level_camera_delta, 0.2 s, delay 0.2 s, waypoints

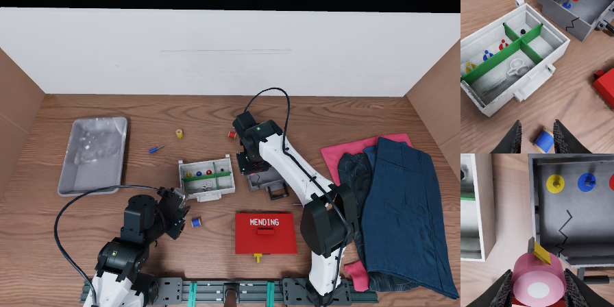R 81 757 319, -2 100 5, 97 0 22, 33. L -126 721 183, 47 66 59, 82 -8 -56, 21. Camera 876, 1 89 45, 100 -1 0

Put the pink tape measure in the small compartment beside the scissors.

R440500490502497499494 L499500500499499501499
